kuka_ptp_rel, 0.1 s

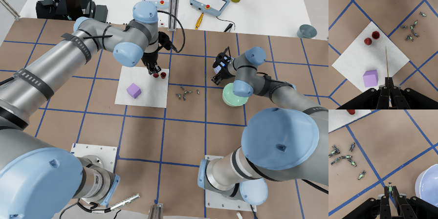R joints 79 -79 119 -141 -74 -70, 556 -276 96, 21 23 -95, 86 -51 7, 13. L joints -108 -98 -94 -78 91 26, 478 82 238, -1 1 -100, -70 -71 0, 2. Camera 60 -9 883, 33 2 -94, 8 -100 1

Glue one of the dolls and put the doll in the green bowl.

R: PTP_REL {A1 -1.10, A2 -1.00, A3 -0.25, A4 2.60, A5 -2.06, A6 -1.34}
R: GRIP(0.2)
L: GRIP(0.0)
